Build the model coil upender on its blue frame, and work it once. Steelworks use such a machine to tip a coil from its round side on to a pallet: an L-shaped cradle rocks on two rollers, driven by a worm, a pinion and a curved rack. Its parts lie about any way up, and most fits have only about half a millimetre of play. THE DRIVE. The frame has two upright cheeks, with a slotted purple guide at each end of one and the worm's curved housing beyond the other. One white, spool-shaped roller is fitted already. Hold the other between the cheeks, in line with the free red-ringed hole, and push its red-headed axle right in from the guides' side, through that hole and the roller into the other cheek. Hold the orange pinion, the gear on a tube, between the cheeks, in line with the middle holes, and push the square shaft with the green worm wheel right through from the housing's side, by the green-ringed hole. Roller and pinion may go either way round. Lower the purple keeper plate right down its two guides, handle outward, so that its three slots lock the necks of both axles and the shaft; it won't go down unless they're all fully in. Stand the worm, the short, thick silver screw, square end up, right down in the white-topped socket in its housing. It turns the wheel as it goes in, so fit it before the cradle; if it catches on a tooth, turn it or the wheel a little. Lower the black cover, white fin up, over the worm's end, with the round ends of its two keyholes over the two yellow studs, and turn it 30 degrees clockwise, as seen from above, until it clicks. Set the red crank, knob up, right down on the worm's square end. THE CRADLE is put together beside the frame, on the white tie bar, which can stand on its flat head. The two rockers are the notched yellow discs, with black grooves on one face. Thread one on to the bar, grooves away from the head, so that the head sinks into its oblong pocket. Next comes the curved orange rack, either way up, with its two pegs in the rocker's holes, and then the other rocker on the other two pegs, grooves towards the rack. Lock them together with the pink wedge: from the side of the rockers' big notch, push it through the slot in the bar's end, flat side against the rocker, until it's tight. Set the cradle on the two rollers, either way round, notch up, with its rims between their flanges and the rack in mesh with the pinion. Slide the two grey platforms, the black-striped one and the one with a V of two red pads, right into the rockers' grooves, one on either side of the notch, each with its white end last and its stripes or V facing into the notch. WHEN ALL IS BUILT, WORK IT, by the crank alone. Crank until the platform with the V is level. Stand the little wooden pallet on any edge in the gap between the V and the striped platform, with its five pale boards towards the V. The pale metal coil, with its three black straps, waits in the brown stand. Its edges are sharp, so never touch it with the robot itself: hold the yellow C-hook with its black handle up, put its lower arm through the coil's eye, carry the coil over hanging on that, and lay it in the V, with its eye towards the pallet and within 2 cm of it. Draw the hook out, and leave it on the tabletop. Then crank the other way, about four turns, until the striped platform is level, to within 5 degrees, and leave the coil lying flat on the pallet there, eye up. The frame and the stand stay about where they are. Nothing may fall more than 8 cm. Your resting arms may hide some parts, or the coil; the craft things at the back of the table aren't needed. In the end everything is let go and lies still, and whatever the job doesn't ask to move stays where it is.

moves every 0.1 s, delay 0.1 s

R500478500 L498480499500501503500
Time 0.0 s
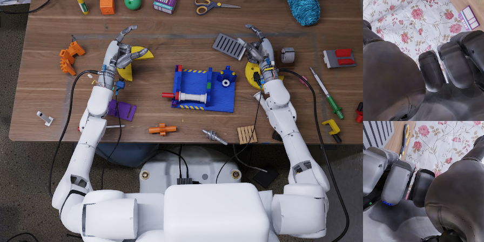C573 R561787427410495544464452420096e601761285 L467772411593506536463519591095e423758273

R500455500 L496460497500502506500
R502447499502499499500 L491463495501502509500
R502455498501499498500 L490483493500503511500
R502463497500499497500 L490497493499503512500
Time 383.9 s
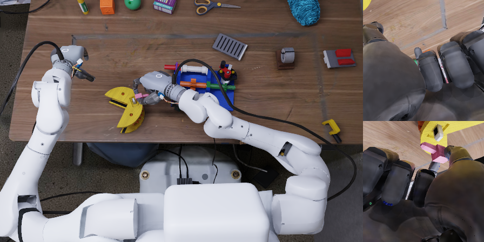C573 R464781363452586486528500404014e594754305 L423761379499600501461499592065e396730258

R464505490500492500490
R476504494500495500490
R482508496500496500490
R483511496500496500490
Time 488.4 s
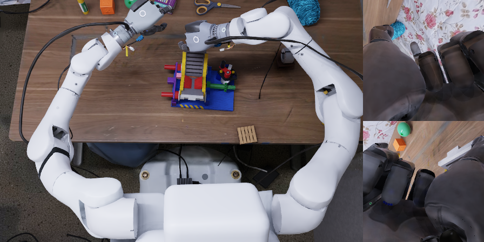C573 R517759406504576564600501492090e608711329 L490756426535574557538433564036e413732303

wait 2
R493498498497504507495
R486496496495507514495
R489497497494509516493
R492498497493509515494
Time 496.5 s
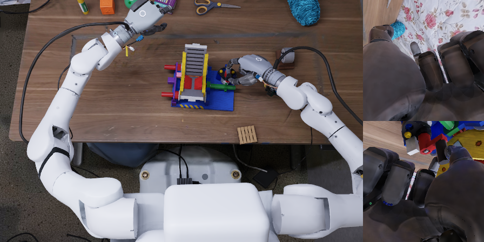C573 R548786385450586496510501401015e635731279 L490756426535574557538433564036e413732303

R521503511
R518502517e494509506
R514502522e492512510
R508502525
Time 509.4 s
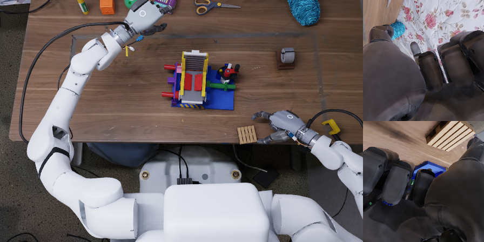C573 R576805339450587493514500401078e634731237 L490756426535574557538433564036e413732303

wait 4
R503513501
R506527501
R503528501
R498522502
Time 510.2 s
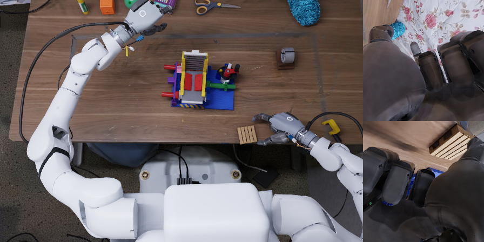C573 R577812338450587493514500401078e633733238 L490756426535574557538433564036e413732303

R496514502
R496511501
R497505501501499500489
R499501501500499500489
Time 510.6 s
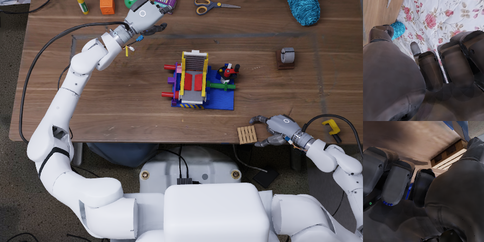C573 R577817339450586493514500401078e631737240 L490756426535574557538433564036e413732303

hold
hold
hold
hold
R500500500500500500460
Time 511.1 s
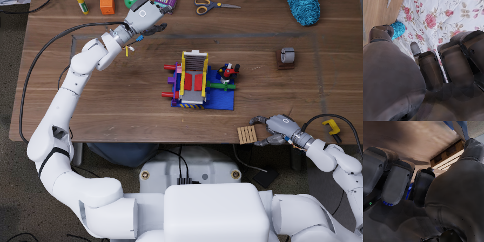C573 R576818339450586493515500401069e631737241 L490756426535574557538433564036e413732303

R500500500500500500460
R500500500500500500460
R500500500500500500460
R500500500500500500460
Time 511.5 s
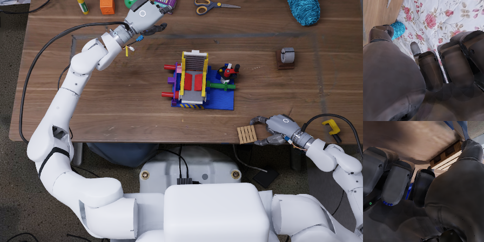C573 R576818339450586493515500401063e631737241 L490756426535574557538433564036e413732303

R500494500
R500488500
R501481501
R502478501
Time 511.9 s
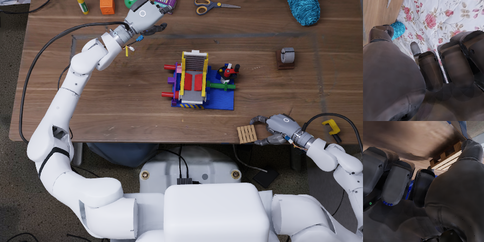C573 R576815339450586492515500401063e632736240 L490756426535574557538433564036e413732303

R501476500
R501476500
R501485500
R502495500
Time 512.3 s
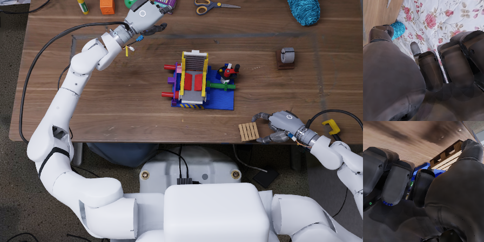C573 R576806339450586492515500401063e634731238 L490756426535574557538433564036e413732303

hold
hold
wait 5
R492483507506496495490
R484466513511493490490
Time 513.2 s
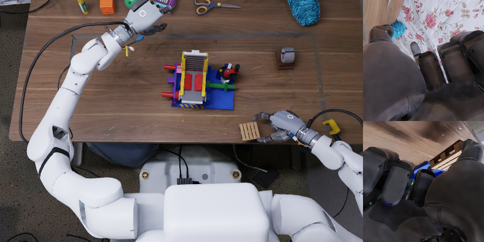C573 R576805339452587493516501401063e634730237 L490756426535574557538433564036e413732303

R479457517513491489490
R479461516513491489490
R479466516513491489490
R479469516512491489490
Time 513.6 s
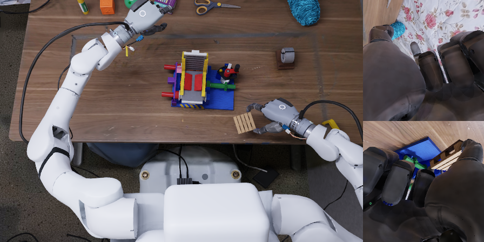C573 R568791345466594504529515405063e636727238 L490756426535574557538433564036e413732303

R479471517512490489490
R479473517513490489490
R480477517513491489490e503502517
R479479517513491489490e503502519
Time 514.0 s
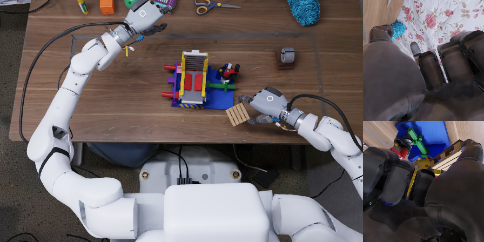C573 R561782350478596515542524413063e638726243 L490756426535574557538433564036e413732303

R477481516513491489490
R477482516513490489490
R477485515512490489490
R478485515512490489490
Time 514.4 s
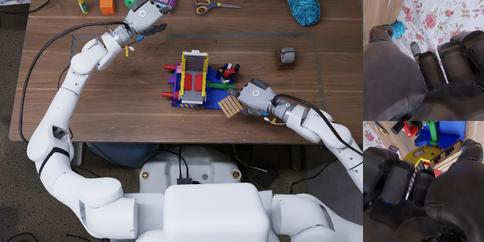C573 R552774357492594534559532426063e639725252 L490756426535574557538433564036e413732303

R478486515512490489490e501502527
R478486515512491489490e498508527
R476485515512491489490
R476486515513490489490
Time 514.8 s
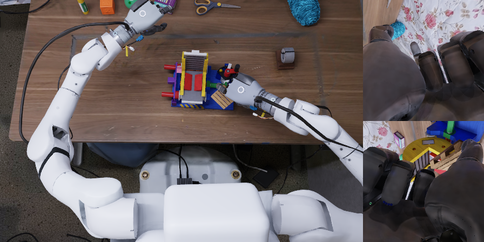C573 R544769363502587549573532440063e640724263 L490756426535574557538433564036e413732303

R477488516513490489490e493513530
R477489515512490489490e489521529
R475488515512490490490
R476489516512490490490
